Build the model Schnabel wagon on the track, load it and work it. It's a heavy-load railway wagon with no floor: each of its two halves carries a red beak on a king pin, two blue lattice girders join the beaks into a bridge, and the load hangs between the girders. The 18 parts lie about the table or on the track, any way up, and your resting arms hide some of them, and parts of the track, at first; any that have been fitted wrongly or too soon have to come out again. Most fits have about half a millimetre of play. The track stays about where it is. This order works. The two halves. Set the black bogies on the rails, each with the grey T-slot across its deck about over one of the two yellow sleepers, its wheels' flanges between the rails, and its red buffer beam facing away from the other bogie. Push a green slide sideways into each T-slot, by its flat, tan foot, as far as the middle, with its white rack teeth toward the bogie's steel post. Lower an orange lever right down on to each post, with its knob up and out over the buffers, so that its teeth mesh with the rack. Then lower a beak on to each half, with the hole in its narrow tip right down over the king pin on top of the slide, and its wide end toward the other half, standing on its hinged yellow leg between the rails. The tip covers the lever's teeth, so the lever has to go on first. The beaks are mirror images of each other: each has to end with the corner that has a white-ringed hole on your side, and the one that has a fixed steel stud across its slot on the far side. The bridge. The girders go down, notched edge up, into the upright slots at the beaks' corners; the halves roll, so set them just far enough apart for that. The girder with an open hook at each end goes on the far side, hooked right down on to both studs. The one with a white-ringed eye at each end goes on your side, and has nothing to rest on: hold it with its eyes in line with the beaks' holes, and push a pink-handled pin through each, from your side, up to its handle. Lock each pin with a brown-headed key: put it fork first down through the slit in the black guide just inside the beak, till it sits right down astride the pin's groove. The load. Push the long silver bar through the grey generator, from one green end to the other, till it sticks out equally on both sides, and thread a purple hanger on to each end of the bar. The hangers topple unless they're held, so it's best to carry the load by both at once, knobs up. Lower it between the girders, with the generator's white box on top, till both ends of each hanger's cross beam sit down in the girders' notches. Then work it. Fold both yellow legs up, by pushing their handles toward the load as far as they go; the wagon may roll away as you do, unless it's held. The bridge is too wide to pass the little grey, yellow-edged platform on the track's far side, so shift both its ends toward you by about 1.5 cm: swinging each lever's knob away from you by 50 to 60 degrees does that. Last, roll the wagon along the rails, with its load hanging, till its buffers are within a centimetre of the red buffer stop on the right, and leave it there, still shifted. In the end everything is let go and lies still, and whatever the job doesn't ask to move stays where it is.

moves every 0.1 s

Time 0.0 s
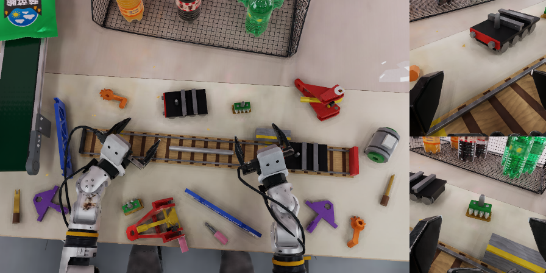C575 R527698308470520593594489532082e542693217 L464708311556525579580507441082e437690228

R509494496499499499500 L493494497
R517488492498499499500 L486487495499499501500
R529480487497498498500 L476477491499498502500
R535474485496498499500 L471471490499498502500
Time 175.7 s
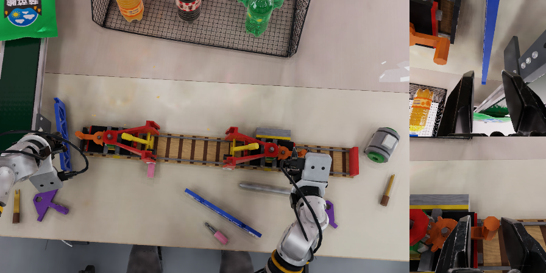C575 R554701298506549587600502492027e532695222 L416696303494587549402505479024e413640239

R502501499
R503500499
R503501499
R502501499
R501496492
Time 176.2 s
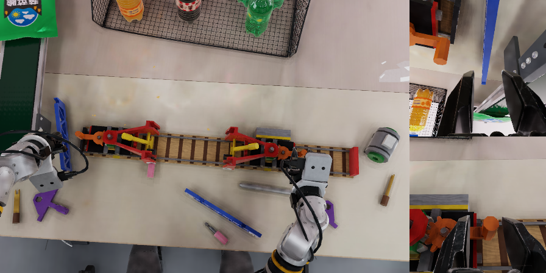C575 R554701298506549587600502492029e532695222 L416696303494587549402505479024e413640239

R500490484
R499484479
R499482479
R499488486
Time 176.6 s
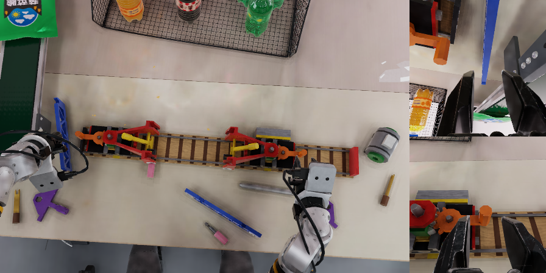C575 R554696292506549587600502491029e533695219 L416696303494587549402505479024e413640239

R499495493
R500500497
R501501498
R501501498
R501501498
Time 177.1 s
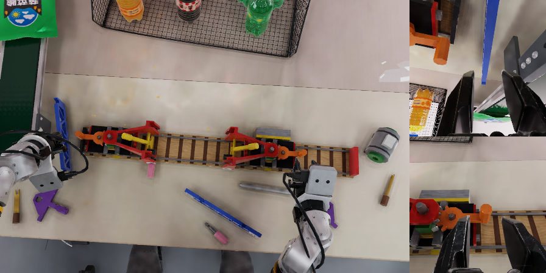C575 R554695291506549587600503491029e533695219 L416696303494587549402505479024e413640239

hold
hold
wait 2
L500500501499500502500
L499500502499500505500
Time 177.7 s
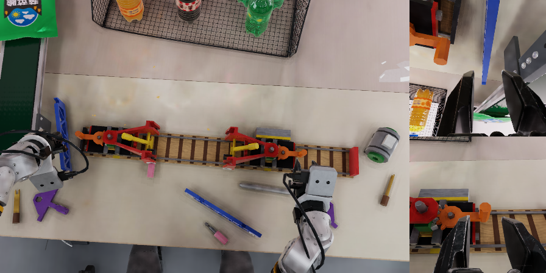C575 R554696291506549587600502491029e533695219 L417696303494587549402505479024e413640239

L499500502498499506500
L500500502499500506500
L502500501499500503500
L502500501
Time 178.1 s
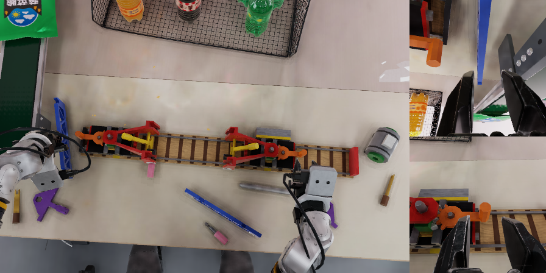C575 R554696291506549587600502491029e533695219 L415696303487587548403498478024e414640240

L503500501
L503500501
L502499501
L502499501
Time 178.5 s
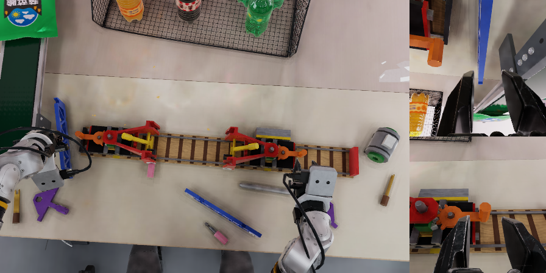C575 R554696291506549587600502491029e533695219 L416696304487587548402498478024e414640240

L502500501
hold
hold
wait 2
L500512504500501501500
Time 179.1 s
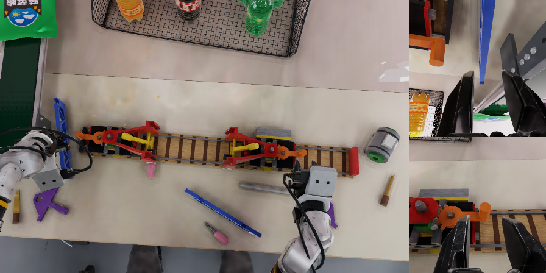C575 R554696291506549587600502491029e533695219 L416697304488587548402498479024e414641241

L500522508
L497520508
L493512506
L494508505
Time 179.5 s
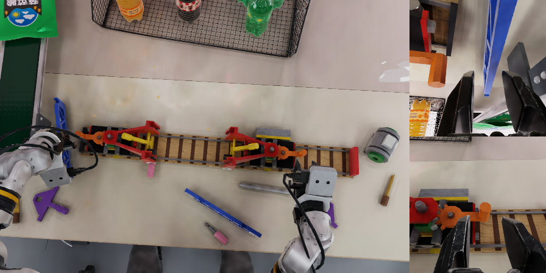C575 R554696291506549587600502491029e533695219 L417703306488587548402498480024e415644244

L495509505
L494509504
L495506502
L495503501
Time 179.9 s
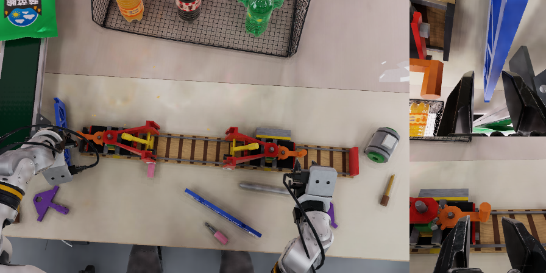C575 R554696291506549587600502491029e533695219 L417705307488587548402498479024e416645245

L496501500500500501476
L497501500500500501476
L497501499499500501489
L497501499499500501493
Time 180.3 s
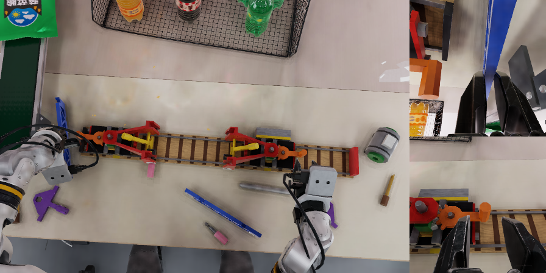C575 R554696291506549587600502491029e533695219 L416705308488587548402498479008e416645245

L498501499500499501493
L499501499500500501493
L499488499
L499475499
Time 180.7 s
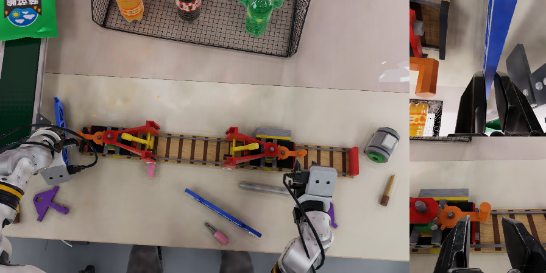C575 R554696291506549587600502491029e533695219 L415703307486587548402496479008e416645245

L501478500
L504489501
L504497501
L503496502
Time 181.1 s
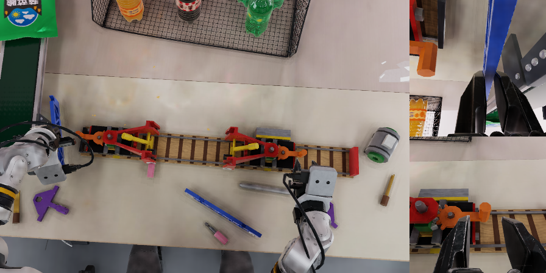C575 R554696291506549587600502491029e533695219 L415700307486587547402495480008e416643244

L503496503
L502496503
L502497502
L502498502
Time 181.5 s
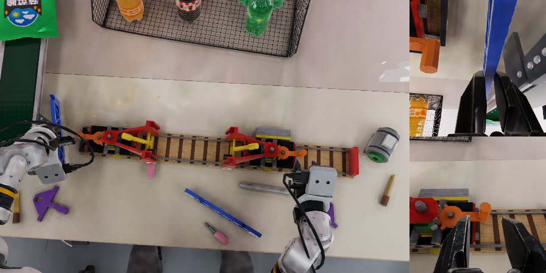C575 R554696291506549587600502491029e533695219 L415699307487587547402496479008e416642244

L501499501
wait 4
L502489501500499499493
L503478502
L511466505502499495493
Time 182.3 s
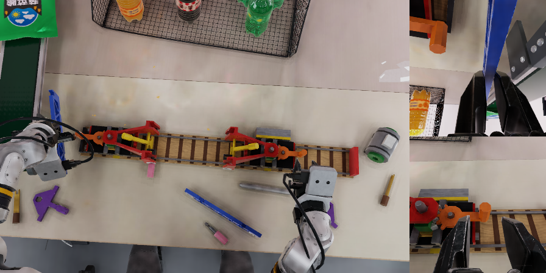C575 R554696291506549587600502491029e533695219 L417694309488586549402498479008e416641245

L517462508503498492493
L529457514506495485493
L539456518508493479493
L548457520508489473493
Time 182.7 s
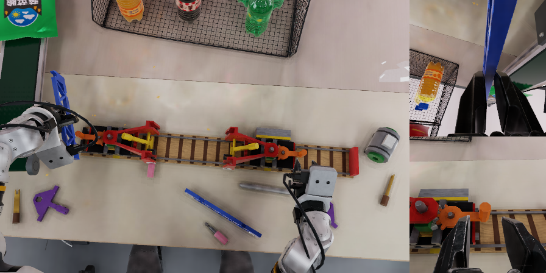C575 R554696291506549587600502491029e533695219 L427678314499583555405517473008e417637246

L551459521507487469493
L549465518504485467493
L546469515502483466493
L542474511498482465493
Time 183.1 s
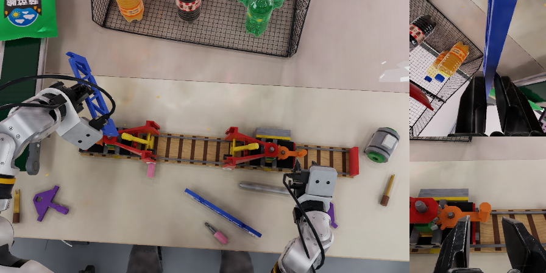C575 R554696291506549587600502491029e533695219 L443667320518577561425550458008e420637249

L541479508495483465493
L538485503491484466493
L534489500489484467493
L533494496486485468493
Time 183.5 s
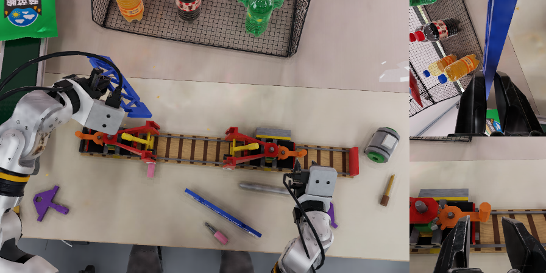C575 R554696291506549587600502491029e533695219 L455662321535573558459568439008e422638252

L532498493484486469493
L532501489481488469493
L532503487479489470493
L533504484478491470493
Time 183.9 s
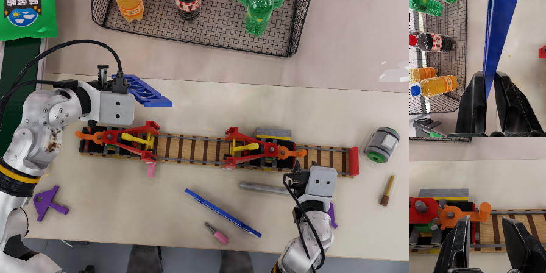C575 R554696291506549587600502491029e533695219 L465663317552571548494559419008e423640253

L533504482477493471493
L532503480477495471493
L533502478477496471493
L533501476476498471493
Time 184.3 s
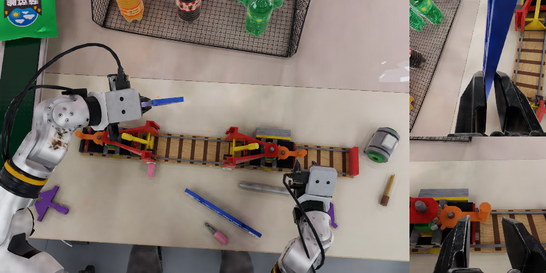C575 R554696291506549587600502491029e533695219 L475666310571562533517530406008e423644254

L533499475476500471493
L532498474476502471493
L530497473476503471493
L528497472477505471493
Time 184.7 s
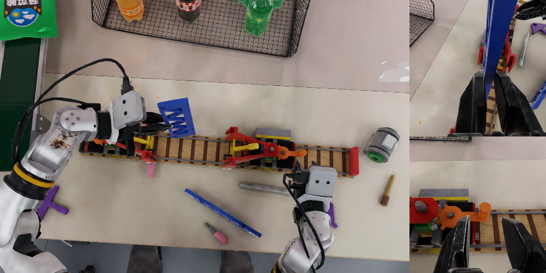C575 R554696291506549587600502491029e533695219 L485667301589544516521493402008e423650253

L526498471477506471493
L521501474480507473493
L518504476483508475493
L512511483489506480493
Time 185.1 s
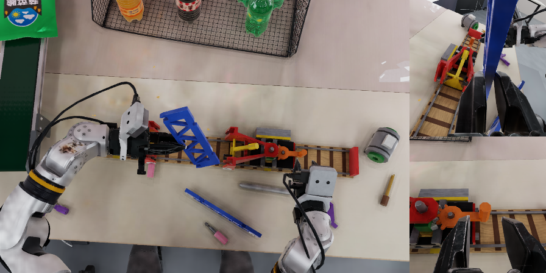C575 R554696291506549587600502491029e533695219 L491670293598521502510465407008e423658252

L507518489493504485493
L504517494497503491493
L503516497499502496493
L502509498
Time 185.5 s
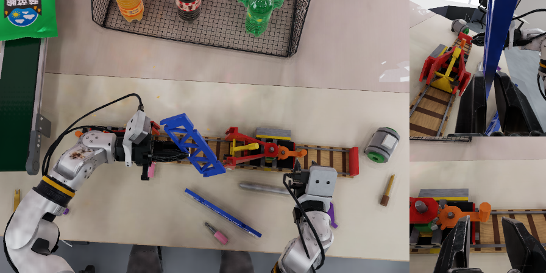C575 R554696291506549587600502491029e533695219 L492677290600509498502457410008e425664251

L502504498
L502501497
L502500497
L502500497
L502500497
L502500498
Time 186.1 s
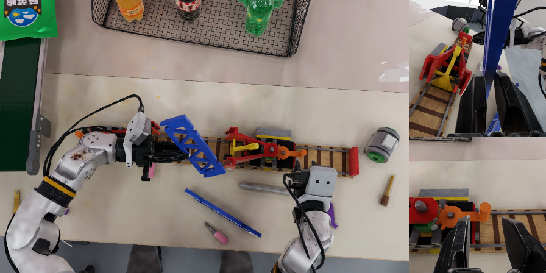C575 R554696291506549587600502491029e533695219 L492678290600509498502457410008e425665251

L502500498
hold
hold
hold
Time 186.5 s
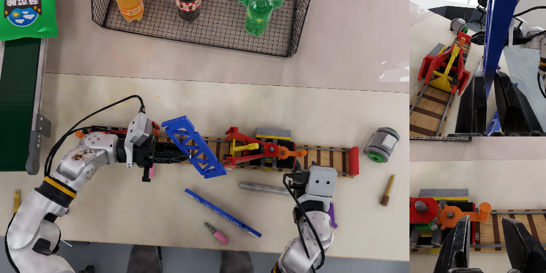C575 R554696291506549587600502491029e534695219 L493678289600508497501458409008e425665251

hold
R494493500501496503495
R488485500502491506495
R482476500504485510500
R477472499505481513500
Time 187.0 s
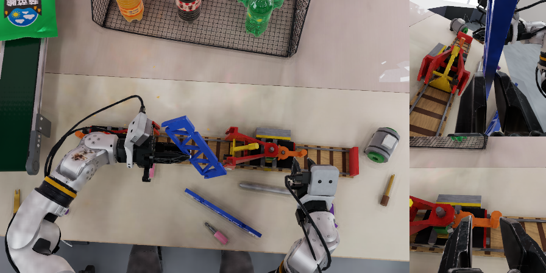C575 R550690291493546588600509503025e537694221 L493678289600508497501458409008e425665251

R474470498506477516500
R471469497507474518500
R470473497507472519500
R471476496507472520500
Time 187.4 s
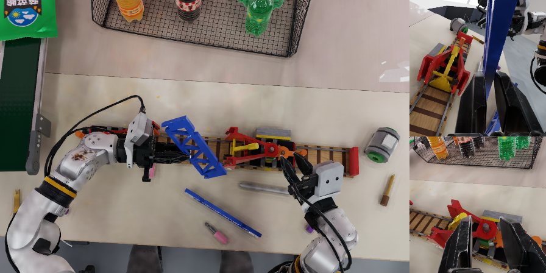C575 R540680290458533584590527535025e543691226 L493678289600508497501458409008e425665251

R472480497507472519500
R472481497508471519500
R470486497508471519500
R468488497508471519500
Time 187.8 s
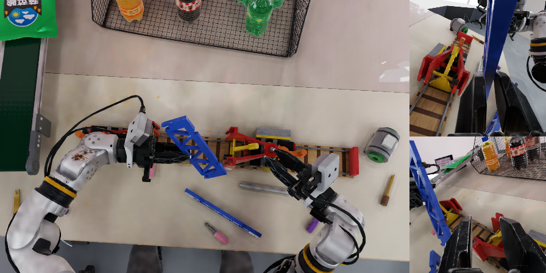C575 R529675290427513567565540564025e544691228 L493678289600508497501458409008e425665251

R464492498508471519500e500498505
R460495498508470519500e500498506
R461497498508473518500
R463499500507476517500
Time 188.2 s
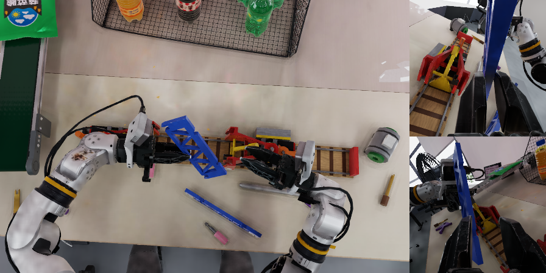C575 R516674290408491539532544584025e542690231 L493678289600508497501458409008e425665251

R466499500507480514500
R471501500506484511500e497497511
R478500500504488508500e503496507
R483499500503491507500
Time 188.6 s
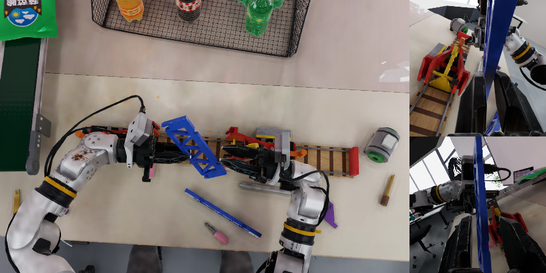C575 R506676290405479521511542590025e541690234 L493678289600508497501458409008e425665251

R490496501503495505500
R496495501502498503500
R500494501
R500494501
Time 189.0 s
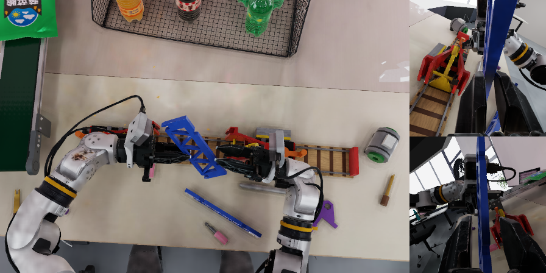C575 R505676290404477518507542590025e540689235 L493678289600508497501458409008e425665251

R500494501
R500494501
R501495501
R501497501
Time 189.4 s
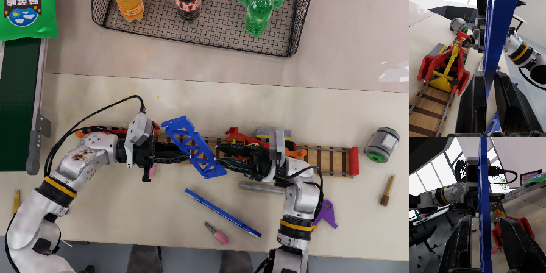C575 R504675290405476518506541591025e540689235 L493678289600508497501458409008e425665251

hold
hold
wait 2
R493498502501501502500
R488496503502501503500
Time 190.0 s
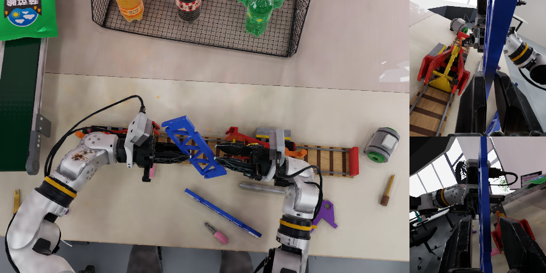C575 R504674290405474518506541591025e540689236 L493678289600508497501458409008e425665251

R486495504502501503500
R487496503502501502500e500500500
R491498502e504500498
R492498500
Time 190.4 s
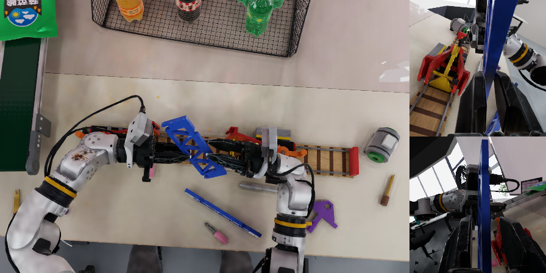C575 R500673292406471518506539592025e539689236 L493678289600508497501458409008e425665251

R492500500
R493500500
R492499500
R491498500
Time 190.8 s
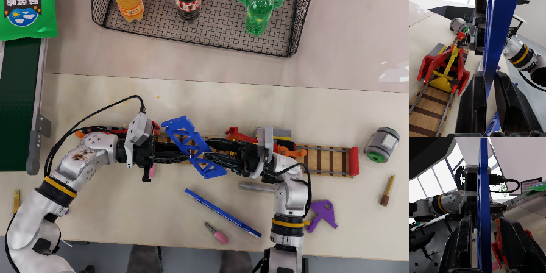C575 R498673292406471519506539592025e538689236 L493678289600508497501458409008e425665251

R492498500e503499500
R494498500e505499500
R496498499
R497499499500500501476
